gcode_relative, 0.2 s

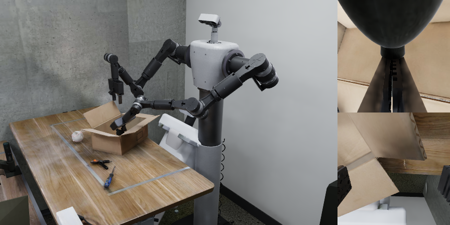R 472 -420 219, -3 0 -100, 4 -100 0, 80. L 570 -239 108, 10 -77 -63, 97 23 -13, 2. Camera 1328 1480 881, -52 -78 -34, -83 56 0

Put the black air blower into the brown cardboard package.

T2 G91 G1 X7.6 Y2.4 Z-5.3 A-0.2 B1.5 C2.6 S0.0
